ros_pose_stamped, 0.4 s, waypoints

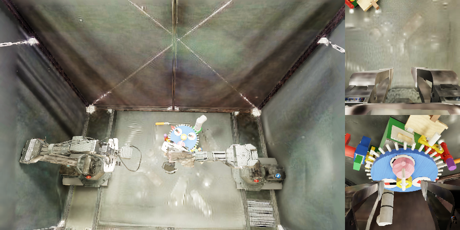R 106 -40 196, 47 -19 -86, 38 92 1, 53. L 3 256 276, 0 -29 -96, -100 -1 1, 27. Camera -223 0 1250, 44 0 -90, 2 -100 1
right_pose: {position: {x: 0.1061, y: -0.0396, z: 0.1957}, orientation: {x: 0.189, y: 0.946, z: -0.049, w: 0.258}}
right_gripper: {position: 0.0529}
left_pose: {position: {x: 0.0031, y: 0.2556, z: 0.2761}, orientation: {x: 0.702, y: -0.697, z: 0.103, w: 0.106}}
left_gripper: {position: 0.0269}

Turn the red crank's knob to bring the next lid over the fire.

right_pose: {position: {x: 0.1038, y: -0.0364, z: 0.1996}, orientation: {x: 0.181, y: 0.949, z: -0.043, w: 0.256}}
right_gripper: {position: 0.0533}
left_pose: {position: {x: 0.0031, y: 0.2558, z: 0.2760}, orientation: {x: 0.702, y: -0.697, z: 0.102, w: 0.106}}
left_gripper: {position: 0.0267}
